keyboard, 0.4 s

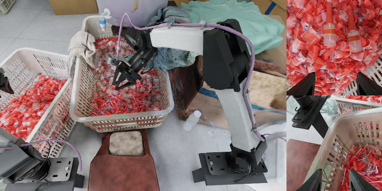R -87 437 346, -67 54 -51, -40 30 86, 33. L -612 558 377, 5 100 2, 92 -5 40, 49. Camera 912, 3 82 56, 100 -3 0

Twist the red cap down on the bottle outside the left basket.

L> d1 w1
